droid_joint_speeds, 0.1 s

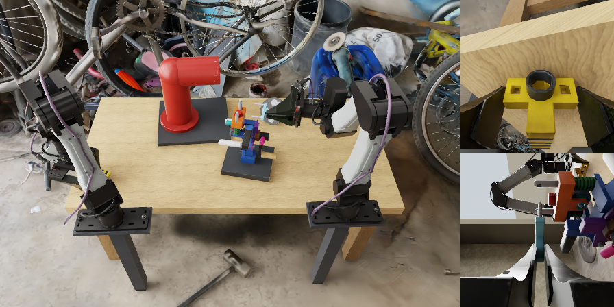R joints 7 87 23 62 -71 87, 239 -128 644, 20 98 -1, 0 -1 -100, 10. L joints 36 101 43 -31 -1 -38, 192 447 418, 0 1 -100, 96 -26 0, 86. Camera -578 26 1402, 66 -3 -75, -4 -100 0

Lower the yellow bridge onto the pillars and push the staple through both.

[0.00, 0.00, 0.00, 0.00, 0.00, 0.00, 1.00, 0.00, 0.01, -0.02, 0.03, -0.03, 0.00, 0.05]
